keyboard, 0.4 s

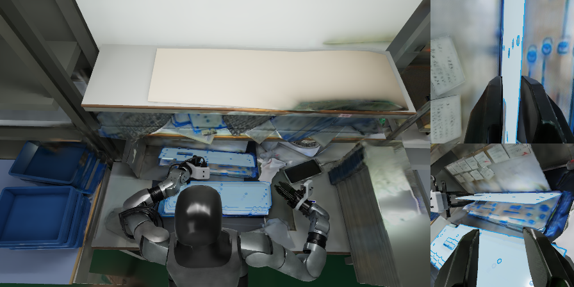R 256 926 339, -69 12 71, 63 58 52, 33. L -52 1006 476, 43 61 66, -5 75 -66, 13. Camera 1084, 1 87 49, 100 -2 0

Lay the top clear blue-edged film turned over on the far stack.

R> d6 f19 w4 k6 e1 j1 L> a1 f8 s4 k2 z9
